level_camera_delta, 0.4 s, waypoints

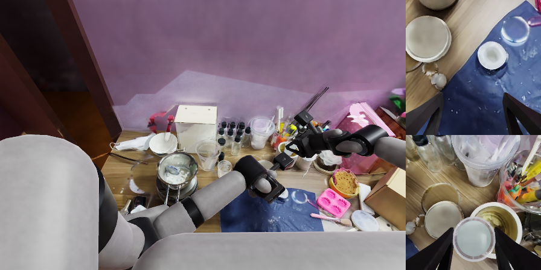R 321 547 485, -42 73 54, 79 0 62, 41. L 214 602 350, 45 83 32, 56 2 -83, 63. Base. Camera 685, 0 71 70, 100 1 0

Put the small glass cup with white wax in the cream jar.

R506499515500503501459 L516508495499500499501
